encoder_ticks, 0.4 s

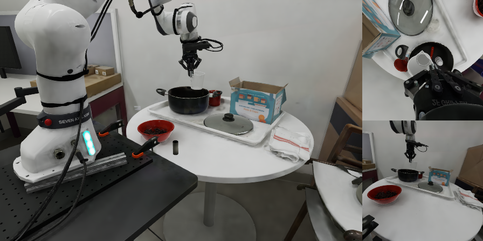R joints -1 45 18 -83 -20 128 -34, 719 159 219, 6 -3 -100, -84 54 -7, 4. Camera -217 -611 482, 68 61 -40, 67 -74 0
2036,2555,2253,1104,1821,3505,1663,4

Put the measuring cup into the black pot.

2108,2701,2209,1278,1801,3480,1733,0
